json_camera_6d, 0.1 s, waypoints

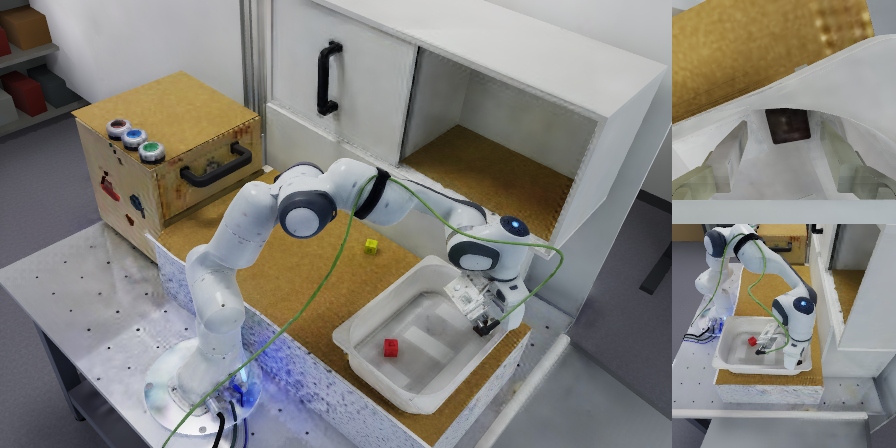R 371 250 1528, -7 76 65, 41 62 -67, 61. Camera 1202, 6 -76 -65
{"arm": {"position": [0.371, 0.250, 1.528], "rotation": [0.909, -0.224, 0.352, 0.412, 0.615, -0.672], "gripper": 0.061}}

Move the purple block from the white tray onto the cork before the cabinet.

{"arm": {"position": [0.371, 0.255, 1.533], "rotation": [0.909, -0.225, 0.351, 0.412, 0.615, -0.672], "gripper": 0.061}}
